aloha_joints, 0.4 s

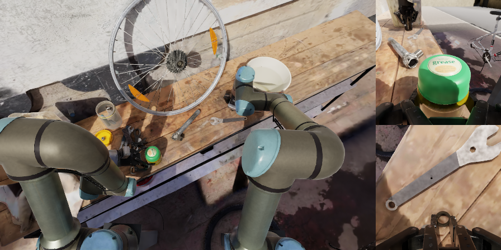R joints 89 -55 93 -134 -93 25, 678 -201 15, 10 -5 -99, 43 90 0, 23. L joints 88 -55 149 -213 -145 -123, 372 208 34, 25 -83 -51, -96 -28 0, 73. Camera 72 40 991, 45 0 -90, 4 -100 1
[1.531, -0.966, 2.602, -3.720, -2.522, -2.150, 0.83, 1.549, -0.962, 1.627, -2.339, -1.626, 0.434, 0.26]

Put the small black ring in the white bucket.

[1.531, -0.966, 2.602, -3.720, -2.522, -2.150, 0.37, 1.561, -1.115, 1.579, -2.155, -1.615, 0.337, 0.00]
